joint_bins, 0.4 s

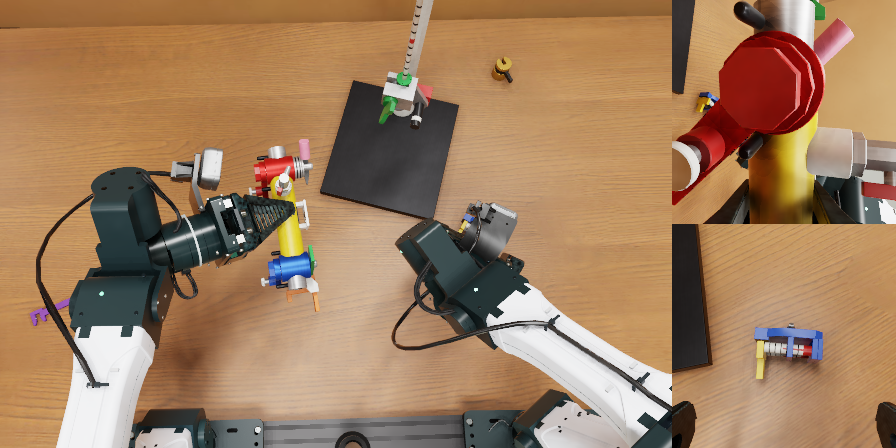R joints 38 78 40 -33 38 59, 271 -173 106, 58 -34 -74, -48 -87 2, 90. L joints -1 61 45 -19 62 -46, 268 97 282, 37 -89 -26, -10 -31 95, 28. Camera 34 43 928, 32 -1 -95, -3 -100 0

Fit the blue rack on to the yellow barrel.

157 159 119 153 171 165 250 128 128 128 129 129 125 0
